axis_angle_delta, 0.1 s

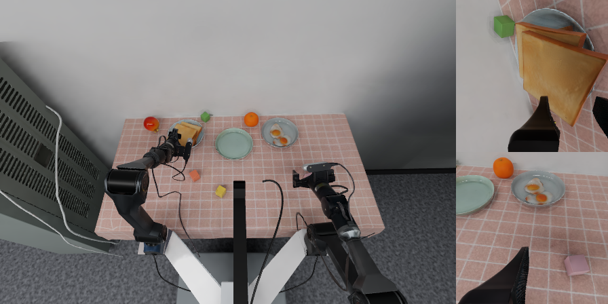R 220 -279 149, 81 7 -58, 12 -99 5, 97. L 417 263 83, 73 -3 -68, -65 29 -70, 52. Camera -194 10 976, 52 2 -85, 0 -100 -2

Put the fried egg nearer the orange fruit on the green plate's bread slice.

right position: 3.8 0.9 0.3; rotation: -0.39 0.77 0.51 4.2; gripper: 9.6
left position: 0.9 -0.1 -1.4; rotation: -0.18 -0.71 0.69 0.6; gripper: 5.1
